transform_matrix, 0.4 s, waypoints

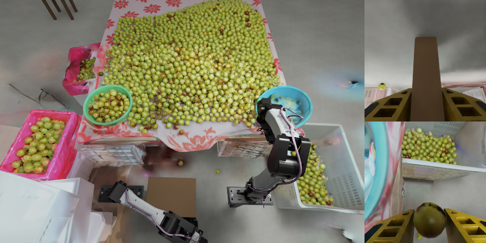R 254 -445 492, -14 -60 -79, -98 -3 20, 33. L -71 -23 74, 62 -1 -79, 2 100 0, 28. Camera -137 6 1364, 48 1 -88, 2 -100 -1
right matrix: 0.142 -0.980 -0.143 0.254 -0.798 -0.028 -0.602 -0.445 0.586 0.199 -0.786 0.492; gripper: 0.033
left matrix: -0.787 0.019 0.616 -0.071 0.015 1.000 -0.011 -0.023 -0.616 0.000 -0.787 0.074; gripper: 0.028

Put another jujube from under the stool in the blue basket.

right matrix: 0.021 -0.998 -0.057 0.355 -0.918 0.003 -0.396 -0.493 0.395 0.061 -0.916 0.512; gripper: 0.029
left matrix: -0.783 0.026 0.622 -0.070 0.019 1.000 -0.017 -0.022 -0.622 -0.001 -0.783 0.074; gripper: 0.017
